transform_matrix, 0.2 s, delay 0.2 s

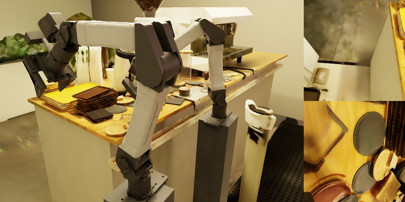R 337 -174 78, 57 -14 -81, 80 -14 59, 42. L 341 311 233, 77 0 -64, 0 -100 0, 74. Camera -338 736 481, 53 -77 -36, -82 -57 0
right matrix: 0.192 0.799 0.570 0.337 0.981 -0.136 -0.139 -0.174 -0.033 0.586 -0.809 0.078; gripper: 0.042
left matrix: 0.639 0.001 0.769 0.341 0.003 -1.000 -0.001 0.311 0.769 0.003 -0.639 0.233; gripper: 0.074

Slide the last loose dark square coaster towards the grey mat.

right matrix: 0.152 0.821 0.550 0.325 0.988 -0.122 -0.092 -0.227 -0.008 0.558 -0.830 0.078
left matrix: 0.640 0.001 0.769 0.341 0.003 -1.000 -0.001 0.311 0.769 0.003 -0.640 0.233
